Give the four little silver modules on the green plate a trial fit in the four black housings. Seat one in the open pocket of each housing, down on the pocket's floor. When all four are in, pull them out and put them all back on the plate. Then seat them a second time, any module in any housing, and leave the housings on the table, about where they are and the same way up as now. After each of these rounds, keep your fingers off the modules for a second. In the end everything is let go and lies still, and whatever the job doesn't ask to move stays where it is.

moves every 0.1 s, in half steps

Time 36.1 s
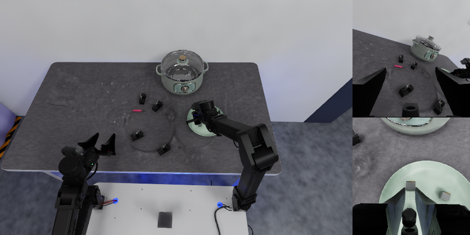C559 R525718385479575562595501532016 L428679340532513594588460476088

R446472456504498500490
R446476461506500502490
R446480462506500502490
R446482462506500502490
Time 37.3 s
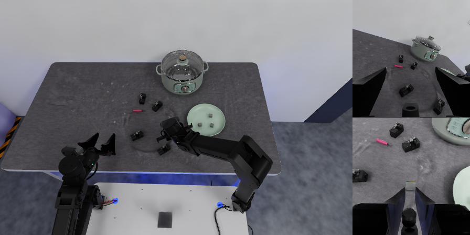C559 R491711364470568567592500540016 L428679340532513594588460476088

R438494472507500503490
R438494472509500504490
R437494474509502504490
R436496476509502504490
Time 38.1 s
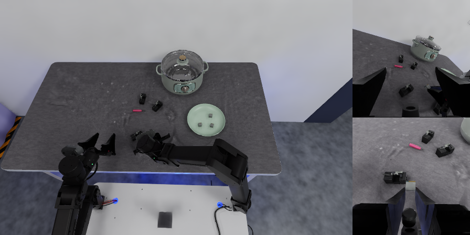C559 R465712352464561570589500546016 L428679340532513594588460476088

R466504494506502502490
R471504498506502502490
R470506499506504502490
R477504500506502502490
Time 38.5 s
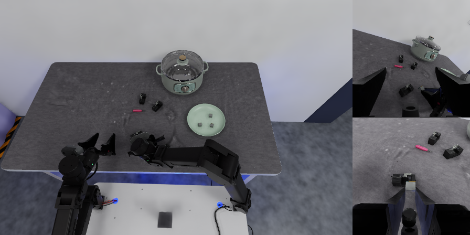C559 R458714351463559571589500546016 L428679340532513594588460476088

R480506501
R481506506
R486506508
R493506508504502500490
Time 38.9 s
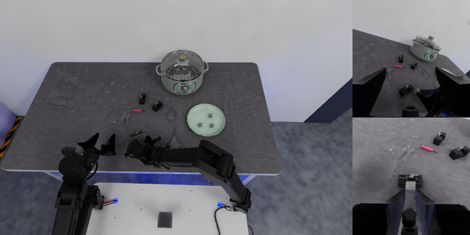C559 R454716351462558572588500547016 L428679340532513594588460476088

R494506511
R496506509
R498506512
R499506515
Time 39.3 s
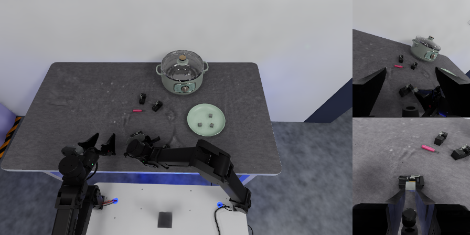C559 R453717352461558572588500547016 L428679340532513594588460476088

R500508513
R499504508
hold
hold
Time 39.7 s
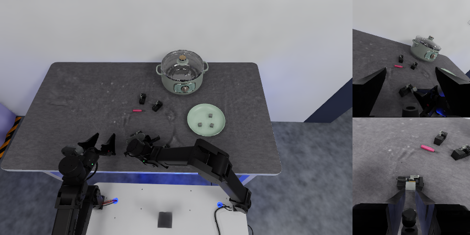C559 R452718353462558572589500547016 L428679340532513594588460476088

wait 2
R498502510
R495506519503498499490
R494514521
R494520515502496501490
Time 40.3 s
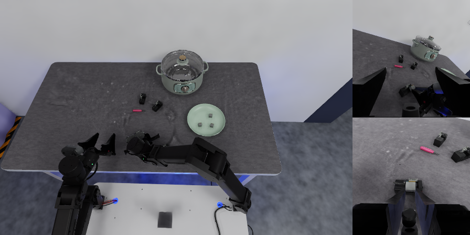C559 R452720356462557573588499547016 L428679340532513594588460476088

R493514506
R497512503
R499516502
R500514500
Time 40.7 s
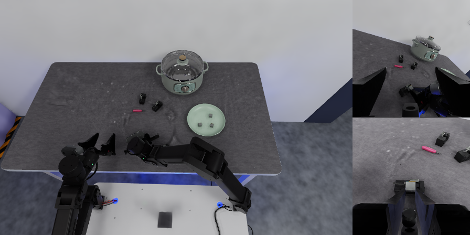C559 R451721357461556573588500548016 L428679340532513594588460476088

R500516500
R499516502
R499518502
R500518500
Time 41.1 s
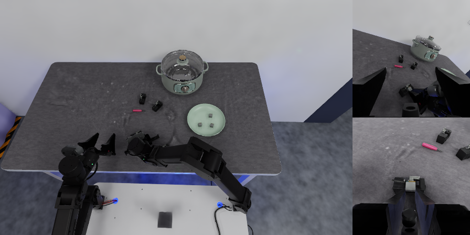C559 R451724358461556573588499548016 L428679340532513594588460476088

R500510500
R500506500
R503504499
R503504499
R503504499
R503504499
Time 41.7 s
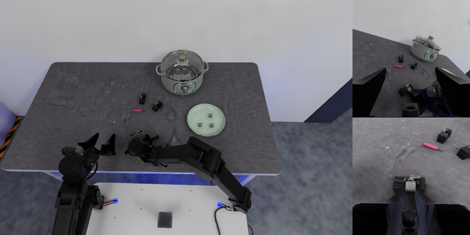C559 R450725358460556573588500548016 L428679340532513594588460476088

R503504499
hold
hold
R500502500498500499516
R500502500498500499516
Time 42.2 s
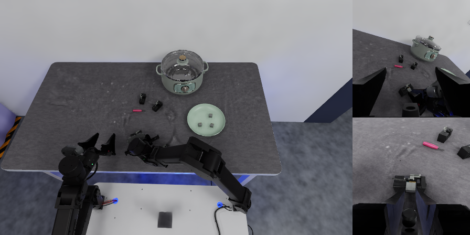C559 R451725357460556572588500548024 L428679340532513594588460476088

R502502501499500497512
hold
hold
R497496501
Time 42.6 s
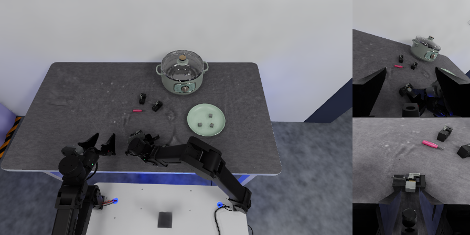C559 R451726358461557572588499548030 L428679340532513594588460476088

hold
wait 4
R504496495
R506494489
R511496487
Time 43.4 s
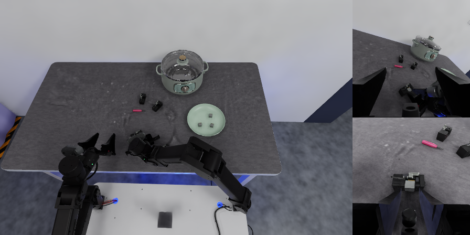C559 R452725357461557572588499548030 L428679340532513594588460476088

R511496487
R507496492501500503475
R503494497501500503475
R500492500501500503486
